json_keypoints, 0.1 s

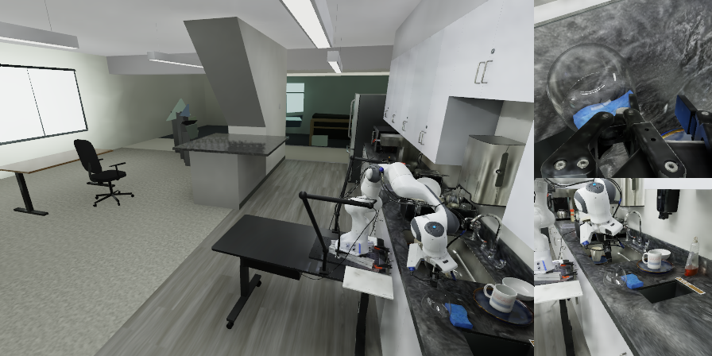R 345 -487 289, 22 32 -92, 17 92 36, 42. Camera -16 -1718 1137, -34 88 -32, 93 36 0
{"arm": {"points": [318.9, -524.7, 399.6, 340.1, -515.0, 277.9, 350.6, -458.0, 300.1]}}

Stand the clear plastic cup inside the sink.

{"arm": {"points": [323.4, -535.0, 398.5, 346.0, -525.4, 277.0, 356.0, -468.4, 299.2]}}
